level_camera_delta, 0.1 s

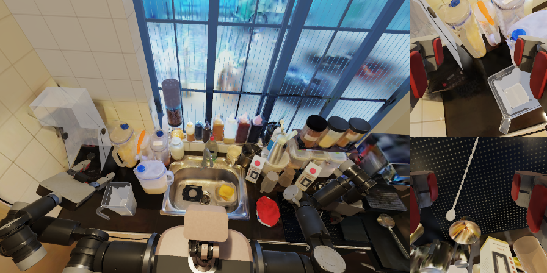R 663 1118 384, 3 100 5, -95 2 30, 106. L -468 812 485, 5 62 78, 86 37 -35, 105. Camera 1222, 2 76 65, 100 -2 0

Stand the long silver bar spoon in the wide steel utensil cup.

R478534455500524502500 L500500500500500500501
